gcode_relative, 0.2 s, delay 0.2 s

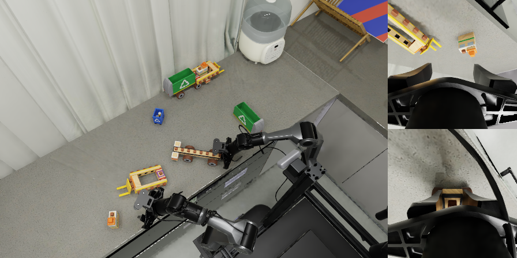R 277 21 57, 26 27 -92, -72 70 0, 31. L 225 470 206, 55 39 -74, -58 82 0, 72. Camera -135 486 1302, 43 -30 -85, -58 -81 0

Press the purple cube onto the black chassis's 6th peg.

T1 G91 G1 X0.0 Y0.0 Z0.0 A0.0 B0.0 C0.0 S0.0
T2 G91 G1 X9.9 Y-21.8 Z-17.0 A0.7 B1.9 C-5.4 S51.8
